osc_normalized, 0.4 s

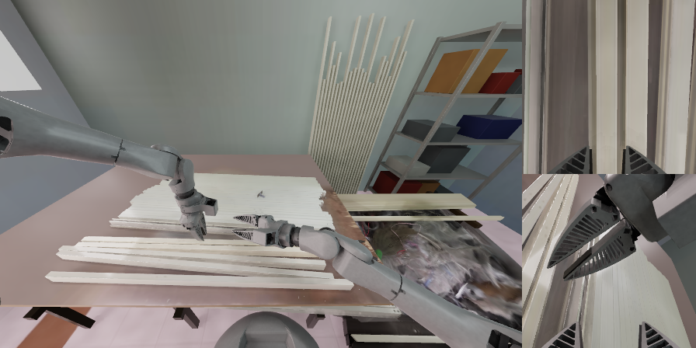R 439 125 163, 44 84 -32, 65 -5 76, 42. L 442 281 85, 0 -1 -100, -100 3 0, 22. Base. Camera 52 26 652, 84 0 -54, 0 -100 0

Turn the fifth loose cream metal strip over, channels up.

[0.000, -0.013, 0.004, -0.006, -0.052, -0.006, 0.27, 0.017, -0.002, -0.012, 0.005, -0.006, 0.000, 0.62, 0.000, 0.000, 0.000]
